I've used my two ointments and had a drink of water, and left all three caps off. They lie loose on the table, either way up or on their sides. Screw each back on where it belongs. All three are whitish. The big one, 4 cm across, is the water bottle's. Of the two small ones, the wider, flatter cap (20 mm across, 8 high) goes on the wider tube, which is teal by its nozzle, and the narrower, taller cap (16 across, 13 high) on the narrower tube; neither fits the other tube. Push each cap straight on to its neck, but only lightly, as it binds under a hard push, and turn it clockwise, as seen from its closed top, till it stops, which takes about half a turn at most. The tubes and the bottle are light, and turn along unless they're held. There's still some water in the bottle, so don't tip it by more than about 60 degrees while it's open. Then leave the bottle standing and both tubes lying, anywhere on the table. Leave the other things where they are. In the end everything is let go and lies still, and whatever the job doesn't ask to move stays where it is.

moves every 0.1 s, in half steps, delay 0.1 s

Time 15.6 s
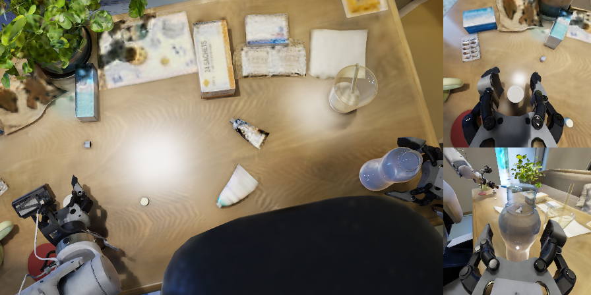C581 R581728278404500529529500596105e641665212 L414749270458553574586497551058e395664184

L487486538484484477500
L486476548487484473500
L487478544487484473500
L491482539485484473500
L493482538485484473500e491476531
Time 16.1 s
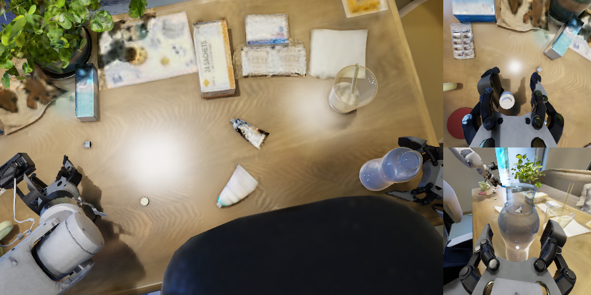C581 R582728278404501529529500596105e641665212 L412747277463573558576488564058e393660189

L494484536486484475500e492478533
L494486536486484475500
L499490533485484473500
L500488535487482473500
L503490532486482475500
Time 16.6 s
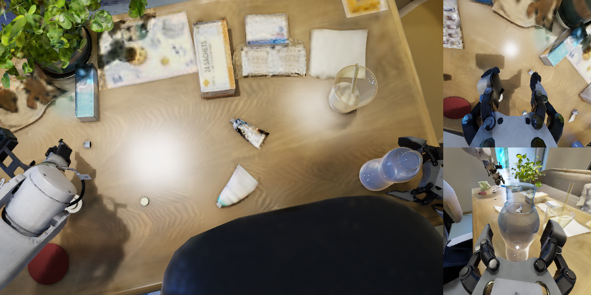C581 R582728278404501529529500596105e641665212 L412746284477588541561481577058e391656197

L506494529487482473500
L507496527485482475500
Re504494507 L508500523485480475500e502478549
Re504494507 L505500524486480477500
L506502523486480477500
